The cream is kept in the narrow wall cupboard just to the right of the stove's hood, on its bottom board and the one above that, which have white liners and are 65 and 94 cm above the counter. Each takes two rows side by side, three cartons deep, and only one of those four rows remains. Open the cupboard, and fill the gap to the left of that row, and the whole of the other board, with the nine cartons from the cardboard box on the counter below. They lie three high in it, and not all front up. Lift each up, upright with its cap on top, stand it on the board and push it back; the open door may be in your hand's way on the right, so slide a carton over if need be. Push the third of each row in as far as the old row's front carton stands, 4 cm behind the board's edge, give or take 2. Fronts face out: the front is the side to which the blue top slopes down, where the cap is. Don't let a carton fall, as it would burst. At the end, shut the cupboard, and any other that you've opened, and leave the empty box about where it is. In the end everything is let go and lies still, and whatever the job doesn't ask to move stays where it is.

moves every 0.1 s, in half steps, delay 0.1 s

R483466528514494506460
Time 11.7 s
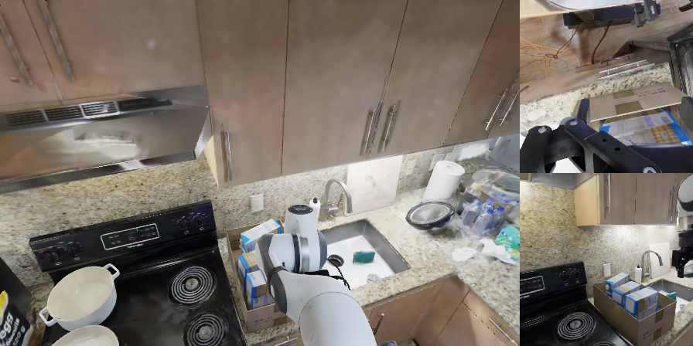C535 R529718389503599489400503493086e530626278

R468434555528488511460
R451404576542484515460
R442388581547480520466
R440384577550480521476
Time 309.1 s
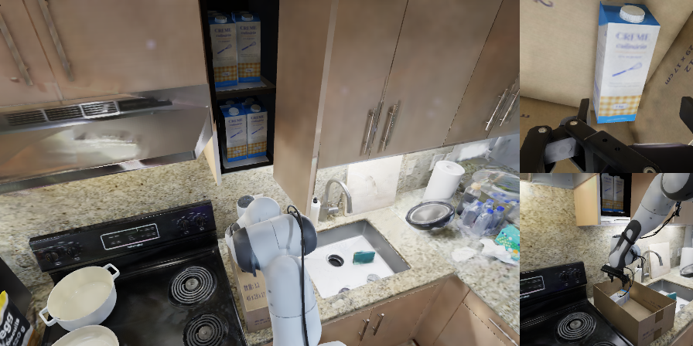C535 R493766491512597522440489580086e508640378

R500514521490512494500
R505512503490508494500
R505512495491506496500
R504512491491506496500
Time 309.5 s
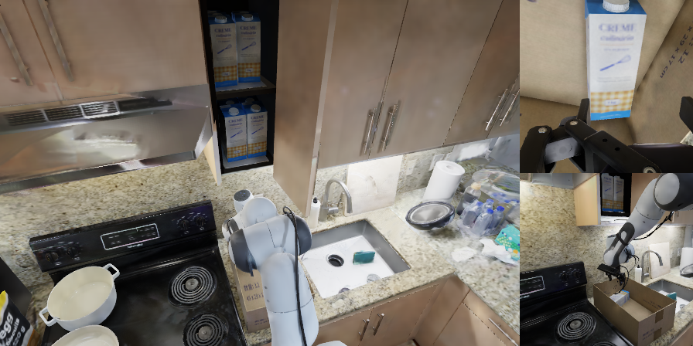C535 R493767494514597520443491582086e506645381

R502510493493504496500
R501508496
R499504498
hold
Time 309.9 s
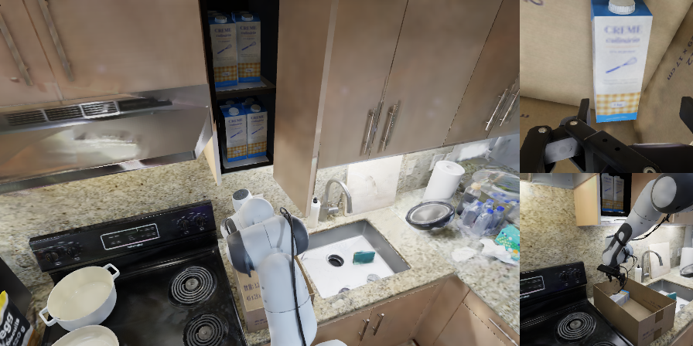C535 R493768493516597517444495583086e504646381

hold
hold
hold
hold
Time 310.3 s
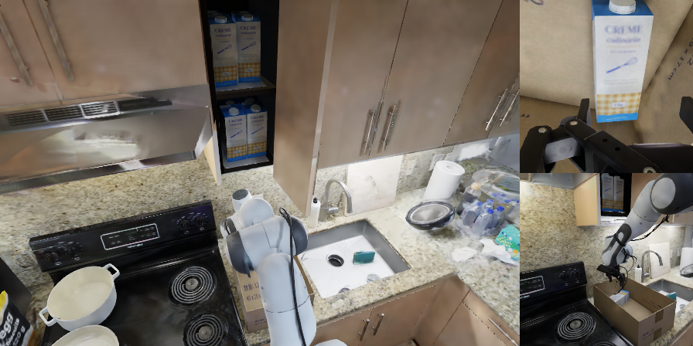C535 R493768493516597517445495583086e504647382

hold
R509536510493500506500
R516572520485500513500
R523606531480498516500
R528626540478496519500
R521618540482496517500
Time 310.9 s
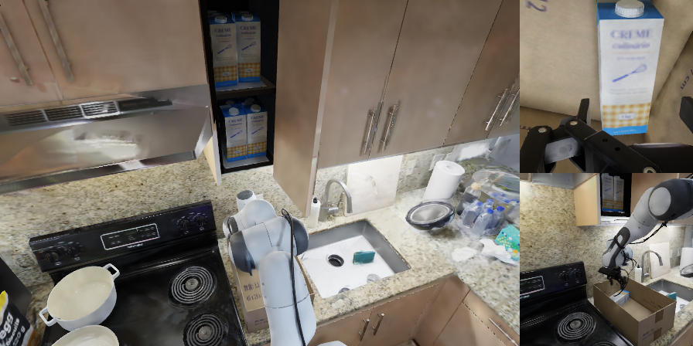C535 R496779494511599508446499584086e506654387

R512604534486496516500
R499578527492496515500
R491560521495496512500
R490546515496496509500
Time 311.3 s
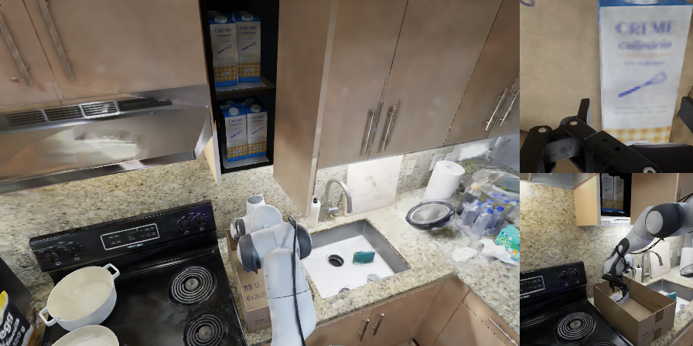C535 R499793497505600502447501584086e510666395

R491538511496496509500
R494536508496496509500
R498534507496496507500
R500534508498496507500
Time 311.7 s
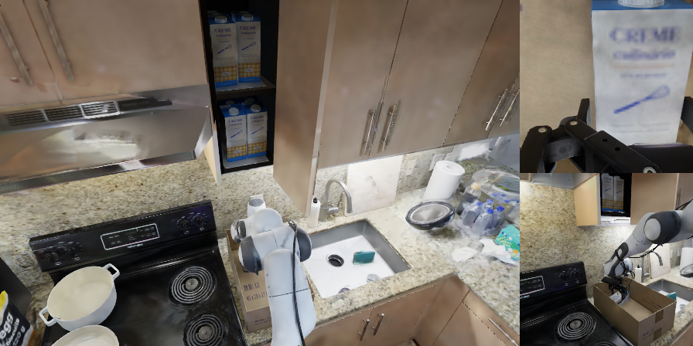C535 R498799497503600500446502584086e511671397

R500532508498496507500
R500532506498496507500
R500530506498496509500
R500520506498498507500
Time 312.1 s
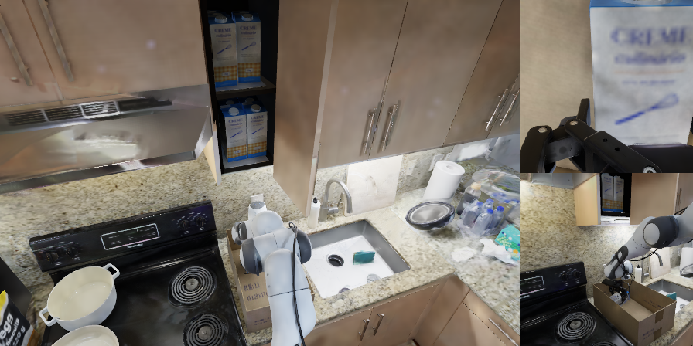C535 R498803498502600499446502584086e511674398

R500512506500498506500
R500506506500496506500
R499502504500496506500
R499502504499496504500
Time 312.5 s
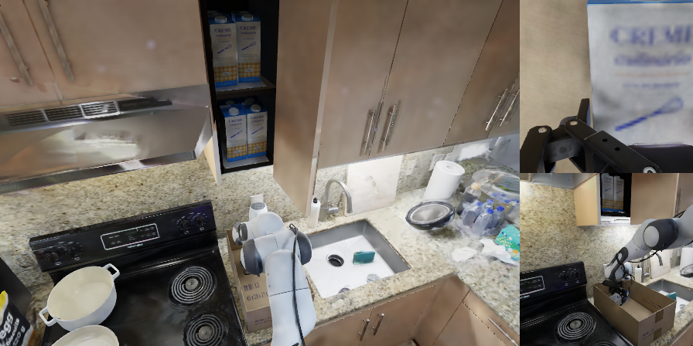C535 R498804498502600499446502584086e512676398

hold
hold
hold
hold
